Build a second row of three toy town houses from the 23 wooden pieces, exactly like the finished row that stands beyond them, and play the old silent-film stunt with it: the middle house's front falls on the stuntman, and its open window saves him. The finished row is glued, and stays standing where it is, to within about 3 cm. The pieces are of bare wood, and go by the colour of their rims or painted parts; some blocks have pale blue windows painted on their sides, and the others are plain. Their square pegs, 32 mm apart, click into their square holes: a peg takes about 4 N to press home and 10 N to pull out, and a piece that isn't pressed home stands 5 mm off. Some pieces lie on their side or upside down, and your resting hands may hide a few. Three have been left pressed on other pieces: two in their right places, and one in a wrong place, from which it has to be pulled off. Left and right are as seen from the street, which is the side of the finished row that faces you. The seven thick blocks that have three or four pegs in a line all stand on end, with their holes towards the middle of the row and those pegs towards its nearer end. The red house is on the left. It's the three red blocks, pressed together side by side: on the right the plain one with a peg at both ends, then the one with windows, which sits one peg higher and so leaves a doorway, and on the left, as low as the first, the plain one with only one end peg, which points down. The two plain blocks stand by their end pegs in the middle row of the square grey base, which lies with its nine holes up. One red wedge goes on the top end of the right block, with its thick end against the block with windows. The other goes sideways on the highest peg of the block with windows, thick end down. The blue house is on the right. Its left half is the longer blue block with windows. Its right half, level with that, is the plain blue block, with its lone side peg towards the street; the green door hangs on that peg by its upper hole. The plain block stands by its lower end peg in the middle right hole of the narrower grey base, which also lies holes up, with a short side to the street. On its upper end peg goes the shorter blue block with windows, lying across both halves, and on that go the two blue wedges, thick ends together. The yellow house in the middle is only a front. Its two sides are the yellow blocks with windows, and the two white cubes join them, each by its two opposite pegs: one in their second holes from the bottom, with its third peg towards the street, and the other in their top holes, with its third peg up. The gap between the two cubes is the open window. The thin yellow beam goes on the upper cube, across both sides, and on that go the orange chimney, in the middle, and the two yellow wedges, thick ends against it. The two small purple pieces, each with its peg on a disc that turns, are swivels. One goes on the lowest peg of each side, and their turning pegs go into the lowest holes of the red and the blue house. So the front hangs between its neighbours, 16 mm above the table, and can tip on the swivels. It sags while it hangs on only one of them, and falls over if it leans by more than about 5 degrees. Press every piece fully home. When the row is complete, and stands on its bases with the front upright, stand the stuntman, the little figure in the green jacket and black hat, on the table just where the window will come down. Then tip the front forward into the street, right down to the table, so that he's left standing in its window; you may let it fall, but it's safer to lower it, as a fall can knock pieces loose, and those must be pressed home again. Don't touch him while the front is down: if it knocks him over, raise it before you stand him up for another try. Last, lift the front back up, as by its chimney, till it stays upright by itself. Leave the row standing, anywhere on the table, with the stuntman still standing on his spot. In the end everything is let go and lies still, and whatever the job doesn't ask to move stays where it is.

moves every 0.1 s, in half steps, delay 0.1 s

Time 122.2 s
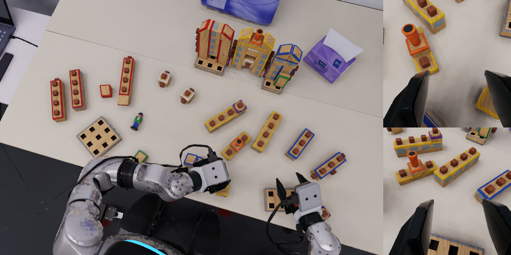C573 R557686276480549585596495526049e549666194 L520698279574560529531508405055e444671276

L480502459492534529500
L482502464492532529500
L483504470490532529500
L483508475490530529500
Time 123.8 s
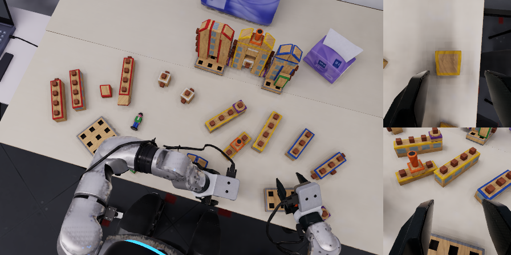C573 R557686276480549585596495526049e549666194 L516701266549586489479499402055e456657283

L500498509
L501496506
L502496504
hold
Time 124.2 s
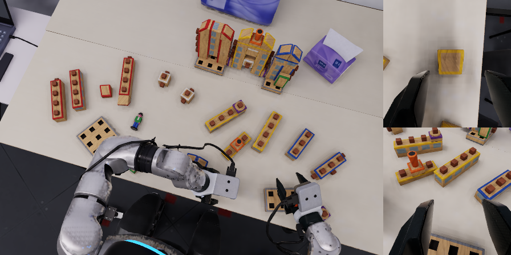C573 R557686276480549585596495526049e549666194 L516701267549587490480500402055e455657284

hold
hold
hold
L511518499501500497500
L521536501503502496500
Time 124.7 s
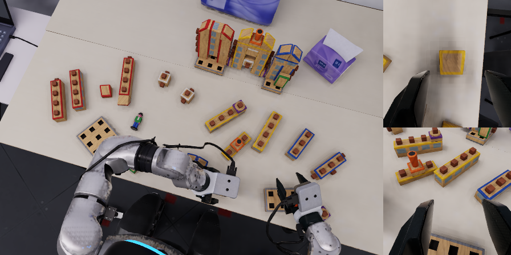C573 R557686276480549585596495526049e549666194 L516701267549587490480499402055e456657283

L526550503
L521554503
L516546501
L512538501
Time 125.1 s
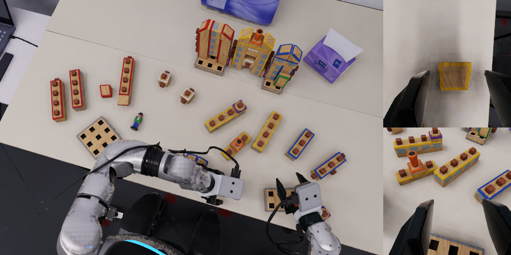C573 R557686276480549585596495526049e549666194 L520708267550586490480500402055e458660282

L506524499503500501460
L504514498502500499460
L499506498502500499460
L501504497502502499470
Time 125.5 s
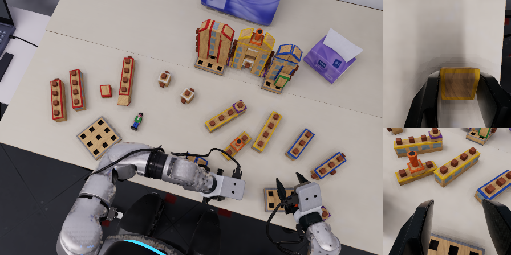C573 R557686276480549585596495526049e549666194 L521712267550586491480501402031e459661281

L499506498500502500470
L499506498500502500470
L499496498
L497490499
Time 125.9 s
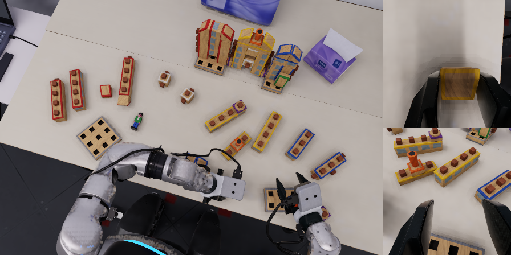C573 R557686276480549585596495526049e549666194 L522712267551586490479501402031e459661281

L497476499
L499462498
L514452502499490498490
L526452507498480501490
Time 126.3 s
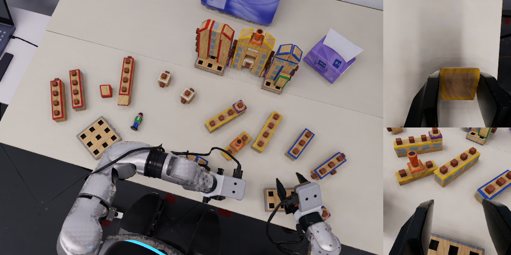C573 R557686276480549585596495526049e549666194 L521708268550586492480502402031e460660281

L547462515498468501490
L560474526498460501490
L569484533496456500490
L570486539496456502490
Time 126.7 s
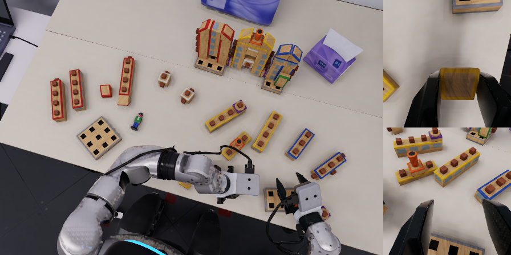C573 R557686276480549585596495526049e549666194 L530703270550586501498503400031e468659278

L562486550498456501490
L550488558498454501490
L516490568497454499490
L488490575499454498490
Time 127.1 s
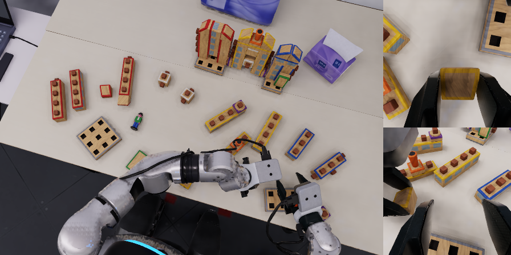C573 R557686276480549585596495526049e549666194 L540701277548587514524502403031e477655273

L462488568499456498490
L453488550497462499490
L467486527496476497490
L476486519498482496490
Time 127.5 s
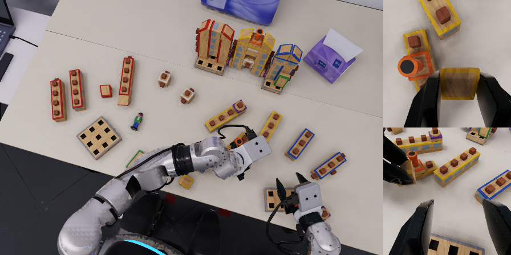C573 R557686276480549585596495526049e549666194 L533701290541587526550503413031e474658275

L476490519499482498490
L474492519499482498490
L481490516498484496490
L489498510500488496490
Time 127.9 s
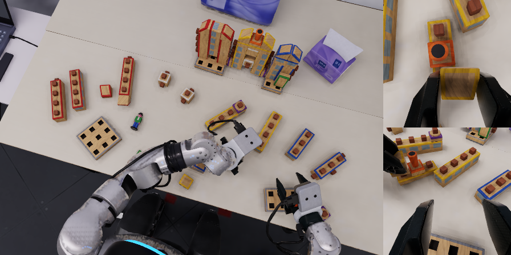C573 R557686276480549585596495526049e549666194 L528700294537587531560503420031e470661276

L495504507500492496490e497518490
L498506505501494497490e501516488
L496504511502494499490
L496504511502494499490
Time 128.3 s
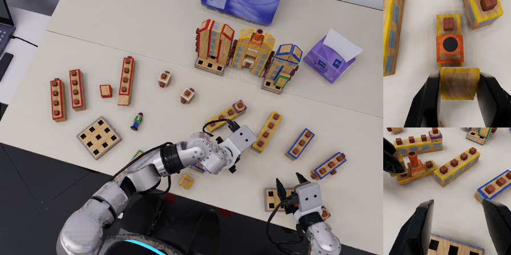C573 R557686276480549585596495526049e549666194 L526702295536587532565501424031e469664275

L495508507502494499490
L498506505
hold
L505494502
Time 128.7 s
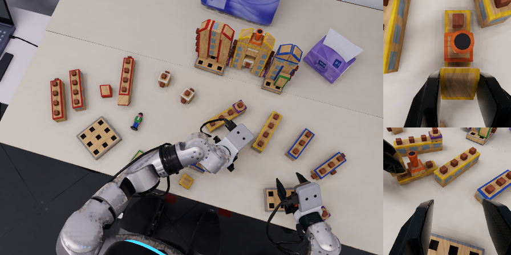C573 R557686276480549585596495526049e549666194 L525704296534588534568502427031e469665274

L504494500
L504494500
L504494500
L504496500
